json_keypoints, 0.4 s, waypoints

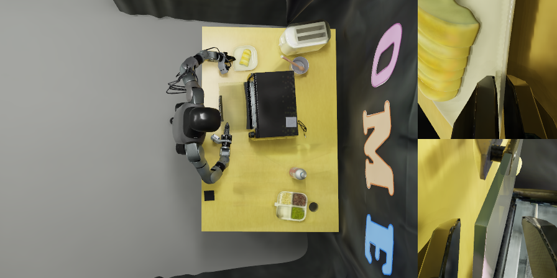R 179 15 43, 5 96 -26, 2 26 96, 35. L 205 407 13, 77 8 -63, -62 -9 -78, 4. Camera 32 -99 1988, 2 2 -100, 100 4 2
{"right": {"points": [173.4, -100.2, 74.7, 178.5, 8.2, 16.5, 179.8, 22.7, 69.6]}, "left": {"points": [112.5, 396.9, 88.5, 197.7, 405.5, 3.6, 212.8, 407.6, 22.3]}}

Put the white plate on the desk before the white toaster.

{"right": {"points": [173.1, -101.3, 79.4, 179.1, 7.6, 22.3, 179.5, 21.6, 75.4]}, "left": {"points": [110.5, 397.3, 86.7, 193.3, 406.5, -1.6, 215.5, 409.4, 27.0]}}
